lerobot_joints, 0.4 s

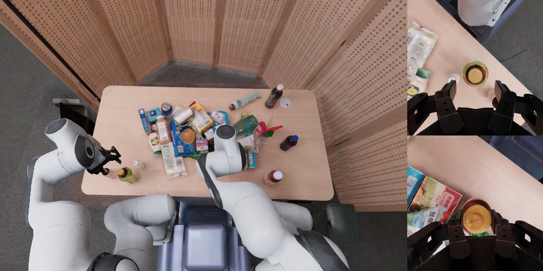R joints -5 -33 46 -165 30 129 113, 244 -79 150, -11 -8 -99, -57 82 0, 38. L joints 14 -45 29 -159 18 102 117, 187 431 256, -17 -17 -97, -70 72 0, 57. Camera 3 18 1154, 36 1 -93, 3 -100 0
{"right_j1.pos": -5.2, "right_j2.pos": -32.6, "right_j3.pos": 46.1, "right_j4.pos": -165.1, "right_j5.pos": 29.6, "right_j6.pos": 128.6, "right_j7.pos": 113.2, "right_grip.pos": 45, "left_j1.pos": 13.8, "left_j2.pos": -44.9, "left_j3.pos": 28.8, "left_j4.pos": -158.6, "left_j5.pos": 17.6, "left_j6.pos": 102.3, "left_j7.pos": 117.1, "left_grip.pos": 67}

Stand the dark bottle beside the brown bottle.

{"right_j1.pos": -5.7, "right_j2.pos": -34.1, "right_j3.pos": 46.3, "right_j4.pos": -164.7, "right_j5.pos": 30.2, "right_j6.pos": 126.7, "right_j7.pos": 112.4, "right_grip.pos": 0, "left_j1.pos": 13.1, "left_j2.pos": -45.2, "left_j3.pos": 29.7, "left_j4.pos": -158.6, "left_j5.pos": 18.2, "left_j6.pos": 102.3, "left_j7.pos": 116.7, "left_grip.pos": 67}
